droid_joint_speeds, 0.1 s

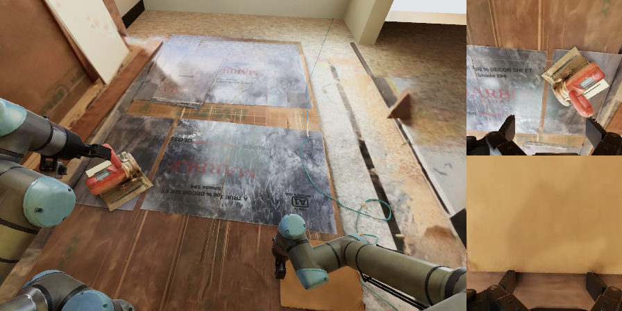R joints 113 -89 143 -145 -90 -65, 255 -145 1, 0 0 -100, -100 2 0, 88. L joints 73 -127 111 -103 -83 -16, 369 461 422, 48 -1 -87, -2 100 -2, 88. Camera -79 13 974, 67 5 -75, 9 -100 2

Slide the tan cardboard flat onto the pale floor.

[-0.66, -0.38, 0.30, 0.12, -0.02, -0.70, 0.00, 0.00, 0.00, 0.00, 0.00, 0.00, 0.00, 0.00]
